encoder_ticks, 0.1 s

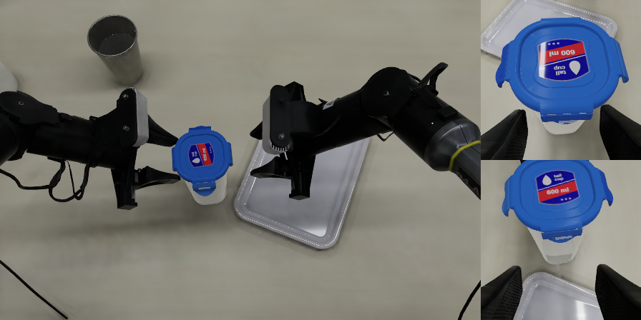R joints 23 97 -64 48 54 -95, 283 -30 179, -2 67 -75, 100 2 -1, 54. L joints -6 91 -48 -60 56 115, 275 107 162, 9 -72 -69, -99 -13 2, 54. Camera 46 -7 782, 35 1 -94, 3 -100 0
2304,3154,1316,2595,2662,967,54,1983,3089,1501,1361,2688,3353,54

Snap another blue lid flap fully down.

2279,3198,1264,2616,2731,901,54,1983,3089,1501,1361,2688,3353,54
